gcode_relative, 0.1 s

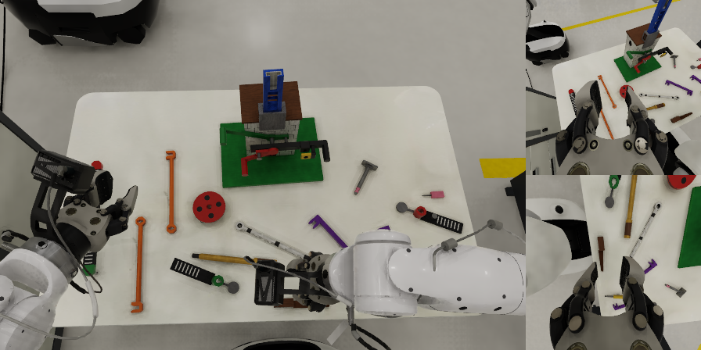R 278 -19 162, 7 38 -92, 99 -11 3, 37. L 423 265 320, 82 -37 -44, -41 -91 1, 41. Camera 186 53 897, 39 -2 -92, -6 -100 0

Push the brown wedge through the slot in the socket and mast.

T1 G91 G1 X-4.3 Y5.5 Z-14.9 A-1.7 B0.6 C1.4 S36.1
T2 G91 G1 X1.8 Y7.6 Z-7.5 A-0.8 B-2.3 C-0.5 S39.6
